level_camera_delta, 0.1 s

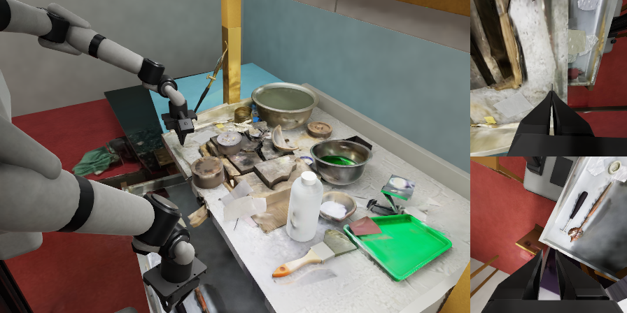R -123 624 398, -17 98 -10, 64 19 74, 22. L -172 605 960, 1 100 -9, -94 -2 -35, 2. Camera 839, 0 57 82, 100 0 0

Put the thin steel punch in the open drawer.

R500500500500500500501 L475484489500514498498
